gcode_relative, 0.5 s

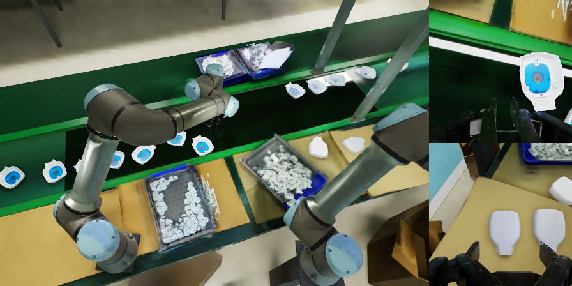R 492 -765 150, -26 35 -90, 76 65 4, 87. L 593 55 49, -27 1 -96, -49 86 15, 24. Camera -156 17 1065, 54 2 -84, 5 -100 1

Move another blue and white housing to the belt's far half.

T1 G91 G1 X0.0 Y0.0 Z0.0 A0.0 B0.0 C0.0 S87.1
T2 G91 G1 X-35.4 Y-2.2 Z9.1 A9.3 B1.8 C1.9 S23.5
